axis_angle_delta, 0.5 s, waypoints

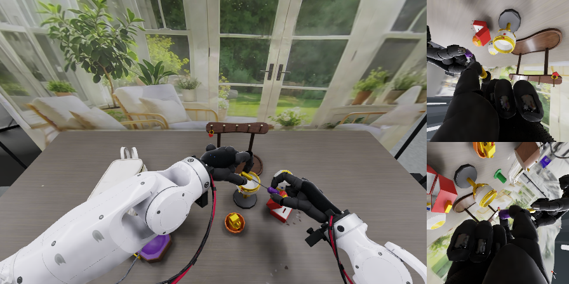R 444 -163 182, 18 97 -15, -98 18 1, 14, tips -12 -138 204, -2 -152 194, -10 -118 108, 4 -115 107, 15 -113 96. L 457 -92 228, -11 -76 -64, 96 -24 11, 11, tips -6 147 194, 0 152 179, -8 128 111, 4 125 96, 20 119 86. Camera 167 -8 616, 73 1 -68, 2 -100 0

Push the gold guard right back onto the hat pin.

right position: 0.0 0.0 0.0; gripper: 0.0; thumb: 0.0 0.0 0.0; index: 0.0 -0.1 0.1
left position: -0.3 -0.9 -0.6; rotation: 0.38 0.56 -0.74 0.3; gripper: 0.0; thumb: 0.0 0.0 0.0; index: 0.0 0.0 0.0
